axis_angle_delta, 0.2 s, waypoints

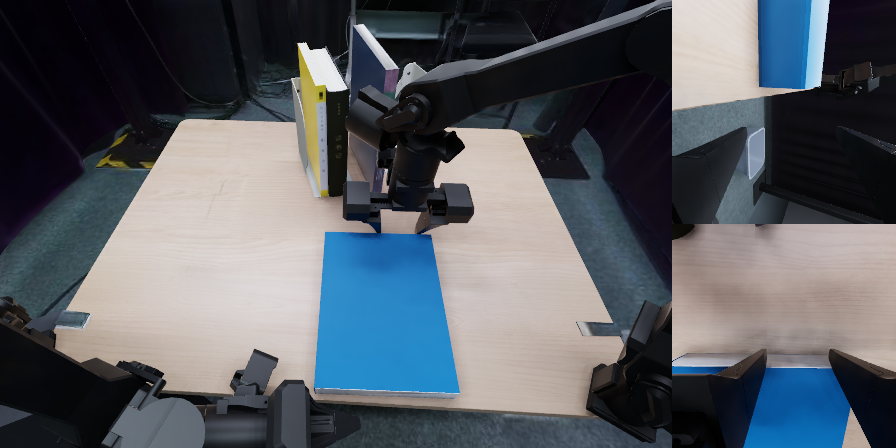R 238 -119 30, 7 1 -100, 4 -100 -1, 58. L -55 -33 16, 14 -93 -34, 5 -33 94, 85. Camera -119 -38 465, 64 4 -77, 6 -100 0

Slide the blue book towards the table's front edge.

right position: -1.8 0.5 -0.1; rotation: -0.06 0.97 0.22 4.6; gripper: 6.0
left position: 0.0 0.0 0.0; rotation: -0.45 -0.15 -0.88 0.1; gripper: 8.6
